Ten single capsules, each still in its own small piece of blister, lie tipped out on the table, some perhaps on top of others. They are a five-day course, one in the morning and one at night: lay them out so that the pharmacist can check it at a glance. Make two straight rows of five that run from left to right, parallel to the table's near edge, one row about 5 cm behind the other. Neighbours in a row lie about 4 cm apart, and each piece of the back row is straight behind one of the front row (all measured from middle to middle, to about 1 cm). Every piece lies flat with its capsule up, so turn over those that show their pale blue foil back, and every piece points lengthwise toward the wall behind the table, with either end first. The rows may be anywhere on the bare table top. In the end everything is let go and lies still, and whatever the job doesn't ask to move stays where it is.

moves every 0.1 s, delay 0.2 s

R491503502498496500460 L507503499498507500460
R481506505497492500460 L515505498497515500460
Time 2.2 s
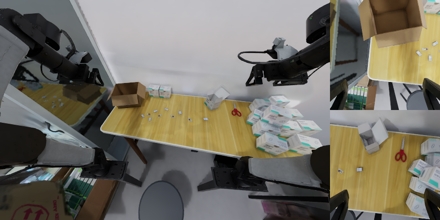C550 R591565333505587549600499492098 L414568347504589546600500491098

R463516509493483500460 L526513497493531501460
R450525512490478500467 L537519495490544502471
R439536514487473498477 L542526495488556504480
R435542515486471497493 L544528495488563505494
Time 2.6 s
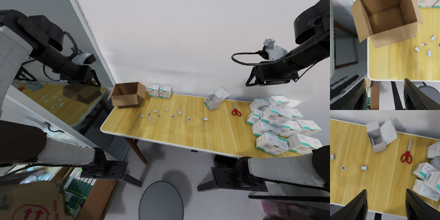C550 R583567335499588547600499503042 L417570348509590542597501476042

R435544516487470495500 L543529495490566507500
R436544517489470495500 L541529496491568508500
R437545518490471494500 L539530496494569509500
R437547518491470493500 L536532498495569510500
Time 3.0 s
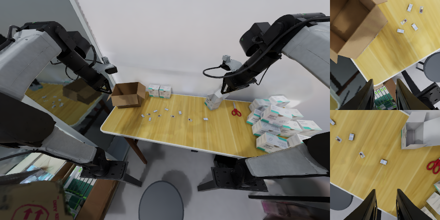C550 R561581340488595529594501535027 L429581349521596520567500426030

R438549518492470492500 L532536499497569511500
R438547519493470492500 L529539501499568513500
R438545520495470492500 L526546505502568514500
R439545520496470492500 L525552508503568514500
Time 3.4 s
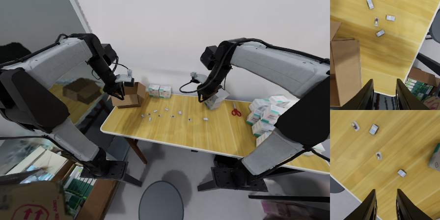C550 R541598345488599511578502563027 L442592350518598501504500400030

R442549518496470491500 L524563514504560512500
R445552516496471491500 L523570520505553510500
R455551512497475491500 L516569522504535507500
R463549509497479492500 L511564524504520504500
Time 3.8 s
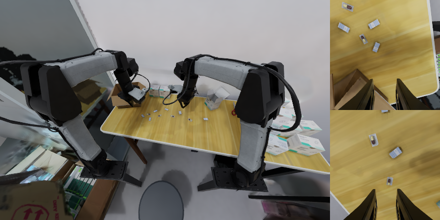C550 R520615352494600502555502584027 L452609352504600495443499418030

R478538505498487495500 L504549522503510501500
R487529504499492497500 L500537517502505500500
R496515501500496498500 L498521509501503500500
R499508500 L496511503
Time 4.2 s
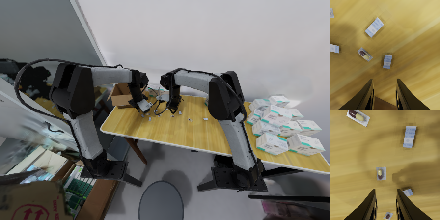C550 R508631355499600498538502593027 L456629358500600498426498432030

R500507497499498498500 L495506498
R501507495498498498500 L495505495497501501500
R502507493497498498500 L494505493496501502500
R502507493497498497500 L494505492495500502500
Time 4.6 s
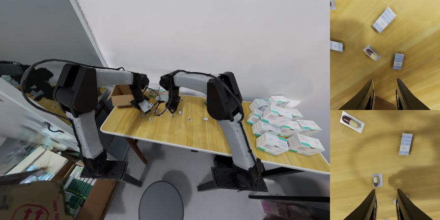C550 R507632357499600501537499593027 L457632361501600502425502434030

R502506493497498497500 L494504492495500502500
R502505494497499498500 L495503492496500502500
R502503495 L497502494497500501500
R502501497 L498501496
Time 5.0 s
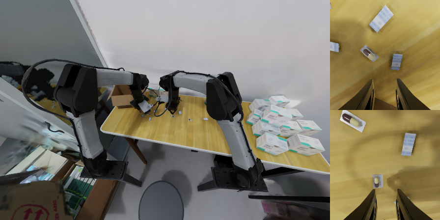C550 R507633357500600500536500593027 L456633360500600501425501434030

R501500498 L499500497
hold
hold
hold
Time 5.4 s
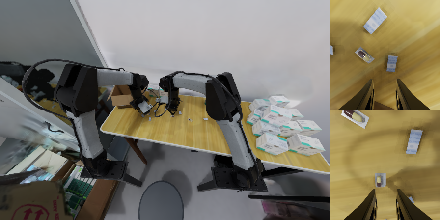C550 R508634356501600498535501594027 L455633359499600499425499434030

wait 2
R498500498 L502500495500502500500
R496501495501502500500 L503500490500503500500
R496505493 L504503488501503499500
R495509493 L506503491502502499500
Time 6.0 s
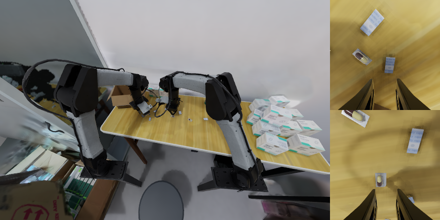C550 R508634355502600498535501594027 L455634358499600497425497434030

R495509498 L508503498505502498500
R496508503503502502500 L509503505506502497500
R496505505503502503500 L508502507506501497500
R497505505503501502500 L508504507505501497500
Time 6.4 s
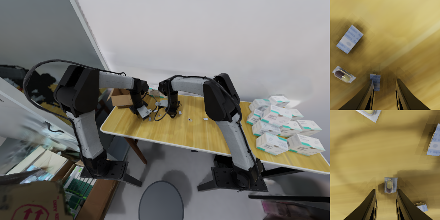C550 R507638352503600496535503594027 L454638353497600493424493435030

R497503504503501502500 L507504506505501498500
R498501503502501502500 L506502504504501498500
R498500503 L507499505503501498500
R498499503 L507497505503501498500
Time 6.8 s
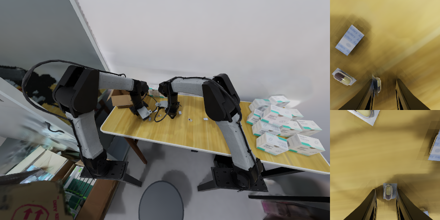C550 R507640352503600497535502594027 L454640353498600495424495435030

R498499503 L507498505503501498500
R498499503 L507497505503501498500
R498499503 L507498505503501498500
R499499502 L506498504503501498500
L503498502
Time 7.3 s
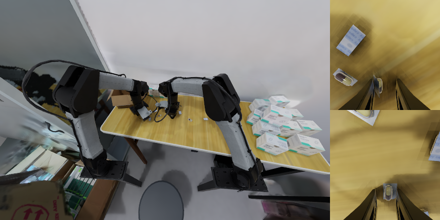C550 R507640352502600497535502594027 L454640354498600497424497435030

L501498501
L500498499
L500498498
L500498498
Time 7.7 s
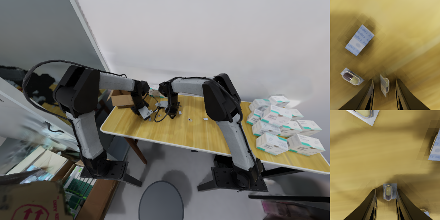C550 R507640352502600497536502593027 L456640355499600499423499436030

L500497499
L500497499
L500498500
hold
hold
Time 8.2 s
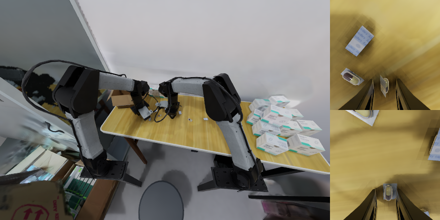C550 R507640352502600497536502593027 L456640355500600499423499436030

hold
hold
R500499500500500500494
R500499500500500500494
R500499499500500500488
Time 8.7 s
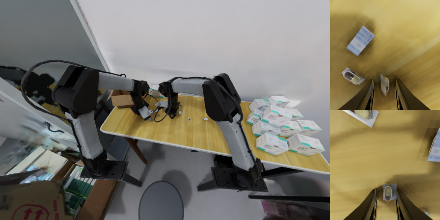C550 R507640353501600498536501593026 L456639355500600499423499436030

R501499498500500499488
R502499498499500499490
R502499498499500499492
R502490498499500499495 L500491500
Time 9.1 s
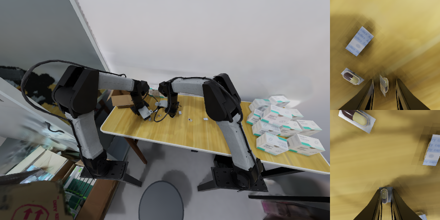C550 R506640353500600499536501593015 L456639355500600499423499436030

R502481498499500499495 L500483500
R501470495499512499504 L501475500495488495500
R497459495501525500500 L502470500492477490500
R494460487502540500500 L503471496487463483500
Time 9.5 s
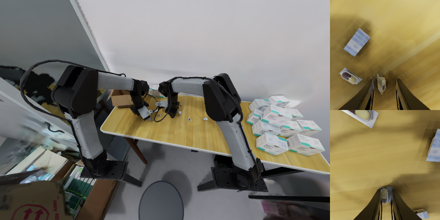C550 R507639352502600497537502593015 L456638354500600497423498436030

R491463480502551501500 L501474490484453478500
R488473473502557500500 L504477488484448473500
R488483470501561500500 L509479489487446469500
R490495468500563500500 L511486490490446467500
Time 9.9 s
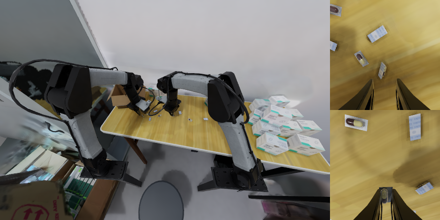C550 R505630349501600498567501574015 L455630354517598490448501414030

R490501470501564500500 L513490499495446465500
R488505476503560500500 L514495509502449466500
R485508482504556501500 L514497518506451468500
R487514489505542502500 L513501526511456471500
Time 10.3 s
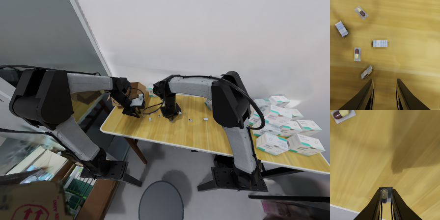C550 R503630337503600495597498525015 L455627346547588497499497400030

R489520495505530502500 L510502533514458473500
R491517501505518503500 L507501537515464477500
R491513506506510503500 L505497541516469480500
R492507507505505503500 L504489542517477485500
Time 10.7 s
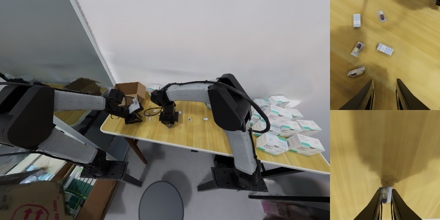C550 R501637331504600494599496486015 L456633343561576522541494409030

R493503506504502502500 L503488538516482489500
R494500505504501501500 L500490531512487493500
R496499504503500500500 L500493522508491496500
R497499503 L499494517506494498500
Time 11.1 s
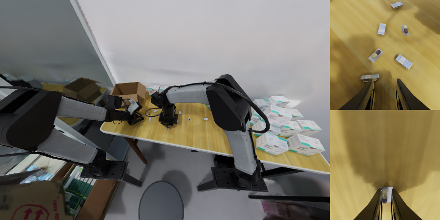C550 R499640332501600496598498479015 L457634350563565542559496419030

R497499502 L499497513505496499500
R497499503 L499498510504497499500
R498499503 L499499510504497500500
R499499504 L499500508503497500500
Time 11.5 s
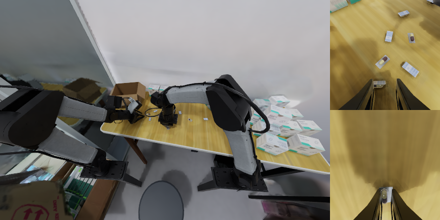C550 R499640331500600496598499479015 L457633353563562547562497421030

R500499504 L499499506503498500500
R499499503 L500499503
R499500503 L500499502
hold
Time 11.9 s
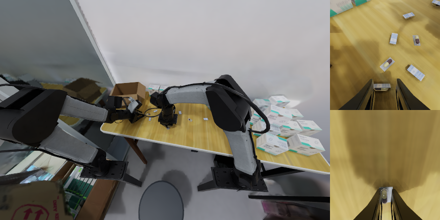C550 R499640332501600498598498479015 L457633355562560550564498423030

hold
hold
hold
hold
